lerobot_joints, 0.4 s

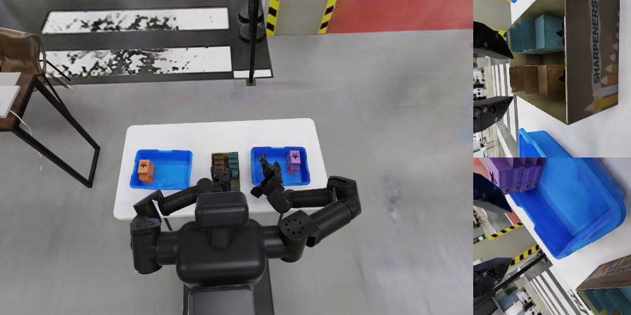R joints -73 -63 121 -127 79 55 59, 479 -252 183, 83 -11 -55, 41 79 46, 69. L joints -38 22 -69 -107 -101 -20 -87, 464 9 140, 75 11 -65, -7 99 9, 57. Camera -140 -38 1397, 46 -3 -89, -5 -100 1
{"right_j1.pos": -72.6, "right_j2.pos": -62.8, "right_j3.pos": 121.2, "right_j4.pos": -126.9, "right_j5.pos": 78.8, "right_j6.pos": 54.5, "right_j7.pos": 58.5, "right_grip.pos": 66, "left_j1.pos": -38.3, "left_j2.pos": 21.9, "left_j3.pos": -69.3, "left_j4.pos": -107.5, "left_j5.pos": -100.5, "left_j6.pos": -19.6, "left_j7.pos": -87.2, "left_grip.pos": 54}

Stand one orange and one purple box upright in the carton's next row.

{"right_j1.pos": -69.1, "right_j2.pos": -63.8, "right_j3.pos": 118.8, "right_j4.pos": -128.1, "right_j5.pos": 73.5, "right_j6.pos": 61.2, "right_j7.pos": 53.0, "right_grip.pos": 67, "left_j1.pos": -34.0, "left_j2.pos": 28.5, "left_j3.pos": -63.9, "left_j4.pos": -116.8, "left_j5.pos": -99.6, "left_j6.pos": -12.3, "left_j7.pos": -87.7, "left_grip.pos": 54}
